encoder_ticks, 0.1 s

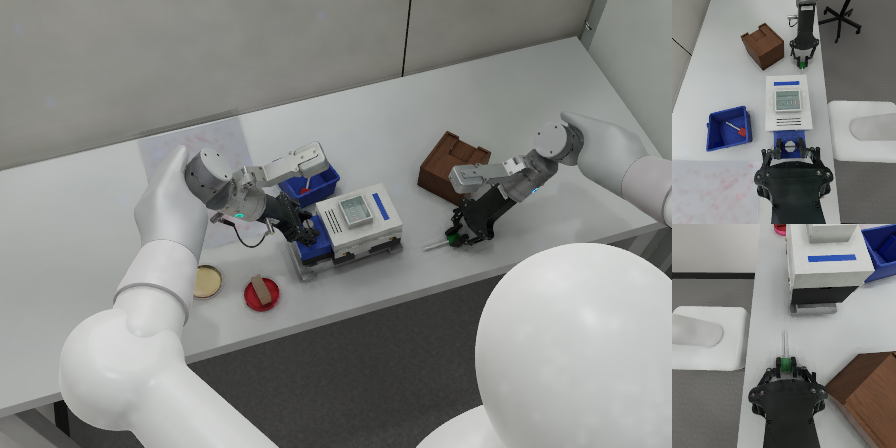R joints 80 36 -117 -49 56 -13 63, 506 -169 17, -4 64 -77, 100 7 0, 19. L joints -92 29 114 -54 -60 7 -61, 550 104 114, 5 -62 -78, -100 -7 0, 33. Camera -76 235 1119, 51 -15 -84, -28 -96 0
2962,2456,720,1494,2688,1897,2767,19,1003,2374,3347,1437,1363,2127,1356,33

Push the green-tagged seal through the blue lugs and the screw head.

2962,2456,720,1494,2688,1898,2767,0,994,2376,3346,1432,1362,2134,1352,34
